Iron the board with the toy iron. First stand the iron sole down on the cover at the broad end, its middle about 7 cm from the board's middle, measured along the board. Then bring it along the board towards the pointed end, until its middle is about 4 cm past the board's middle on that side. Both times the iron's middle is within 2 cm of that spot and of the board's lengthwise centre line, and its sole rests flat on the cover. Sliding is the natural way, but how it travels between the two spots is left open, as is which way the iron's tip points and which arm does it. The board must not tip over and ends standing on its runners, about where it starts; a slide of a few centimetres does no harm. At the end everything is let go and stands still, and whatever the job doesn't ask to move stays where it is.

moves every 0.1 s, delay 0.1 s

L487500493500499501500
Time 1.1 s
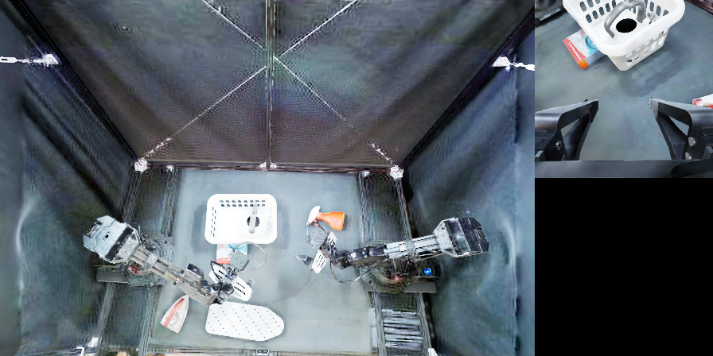C564 R529779315434567533444485418063 L479774291536585539417510554063

L473500486499498502500
L464498480
L462497477499500501500
L461497477499500502500
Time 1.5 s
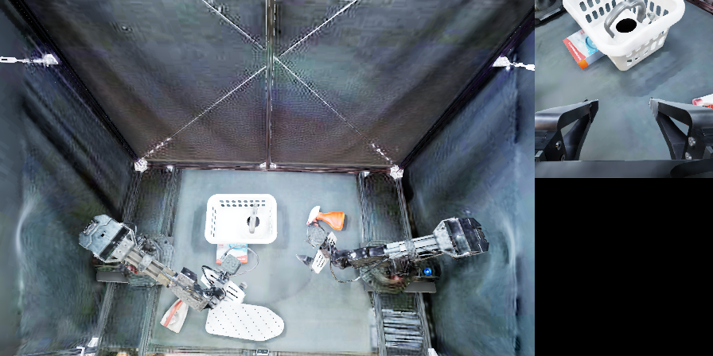C564 R529779315434567533444485418063 L467776285532586539415509551063

L473497485
L474497485499500501500
L469499484499498502500
L463499480
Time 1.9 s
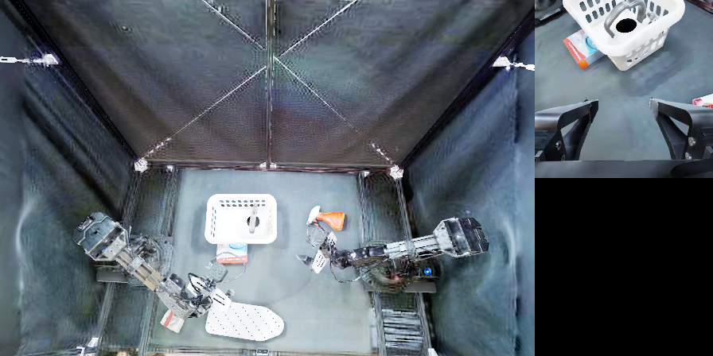C564 R529779315434567533444485418063 L458776281530587539413507549063

L473498485
L473499485500500502500
L469500484500498502500
L462501480499499502500
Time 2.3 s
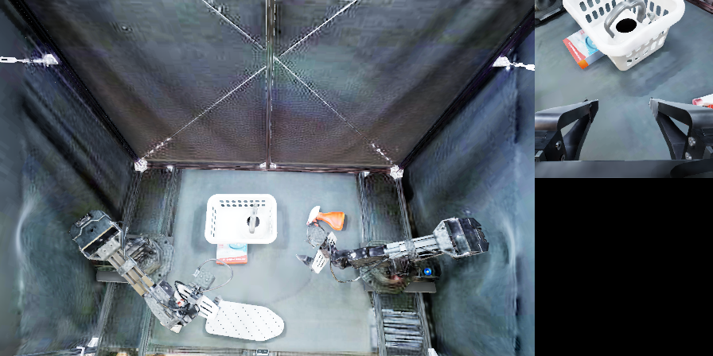C564 R529779315434567533444485418063 L446776275526588540412505547063

L473500485
L473502486500500502500
L469503485500498502500
L462504481499499503500
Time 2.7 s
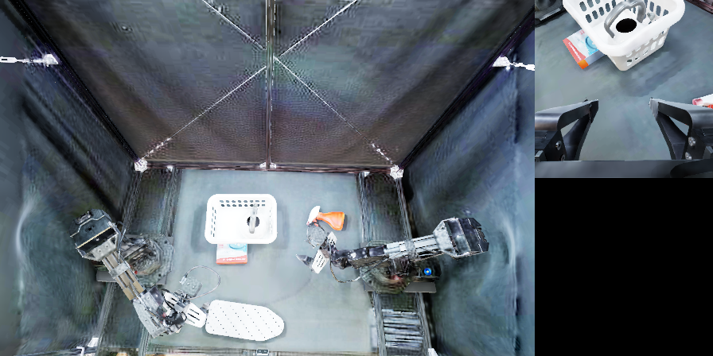C564 R529779315434567533444485418063 L438777270524589539411504545063

L472502486
L472503488500500502500
L471505488500499502500
L469506486500500502500
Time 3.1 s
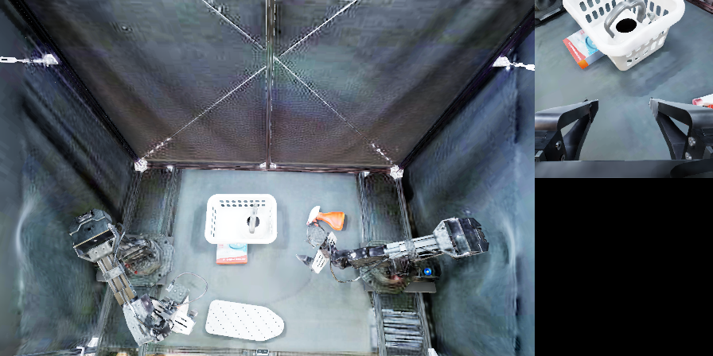C564 R529779315434567533444485418063 L426779265522590538410503544063

L472506489500500503500
L481505493
L486507496
L488509498
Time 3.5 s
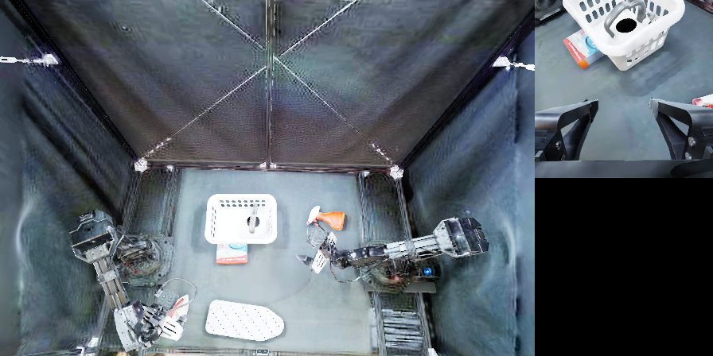C564 R529779315434567533444485418063 L421781262520590538410502543063

L488509498501500501500
L489508498
L491507498
L491507498501500502500
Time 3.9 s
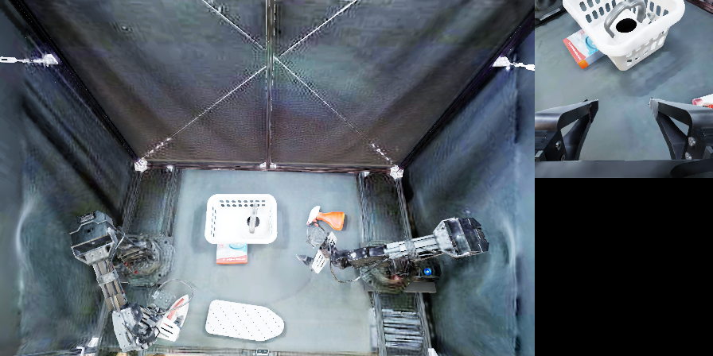C564 R529779315434567533444485418063 L418783262519590538409501542063

L491508498
L491508499
L493505499
L495503500
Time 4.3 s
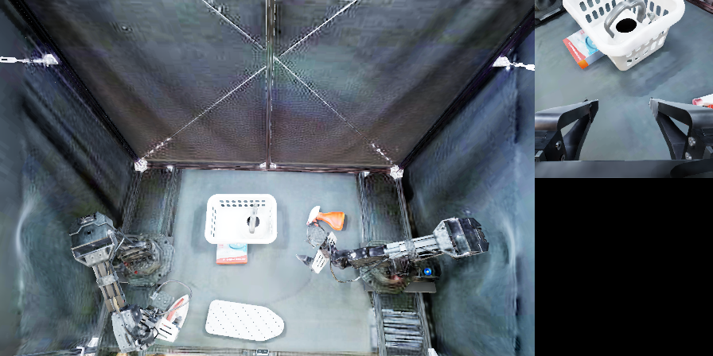C564 R529779315434567533444485418063 L416785261518591538409500542063

L496501500
L496501500
L496501500
L497501500
L498501500
